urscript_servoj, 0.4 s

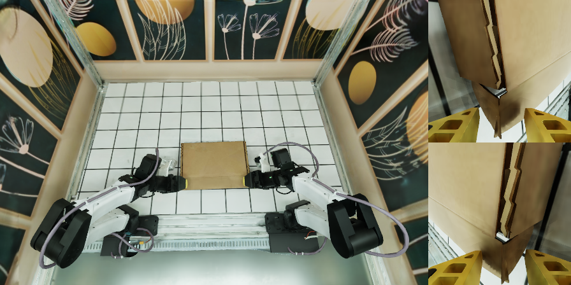R joints 18 62 16 -20 -40 19, 156 -149 39, 13 69 -71, 15 -72 -67, 37. L joints -29 61 13 -8 32 -35, 149 118 42, 15 -70 -69, -14 -71 69, 36. Camera -165 5 951, 49 -2 -87, -2 -100 1
servoj([0.3067, 1.0846, 0.2816, -0.3426, -0.6909, 0.3358]) # right
rq_move(155) # right
servoj([-0.5002, 1.0645, 0.2257, -0.1394, 0.5597, -0.6039]) # left
rq_move(156) # left

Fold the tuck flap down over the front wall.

servoj([0.3077, 1.0881, 0.2802, -0.3269, -0.6877, 0.3390]) # right
servoj([-0.5079, 1.0751, 0.2279, -0.1334, 0.5299, -0.6185]) # left
rq_move(153) # left
